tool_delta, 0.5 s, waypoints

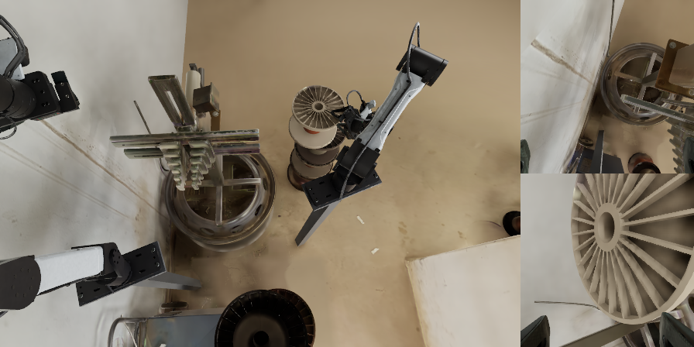R 292 947 622, -57 52 64, 48 84 -25, 69. L -399 455 323, -18 88 45, 93 0 37, 98. Camera 1721, 0 92 39, 100 0 0

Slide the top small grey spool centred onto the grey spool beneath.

R437534512529502523499
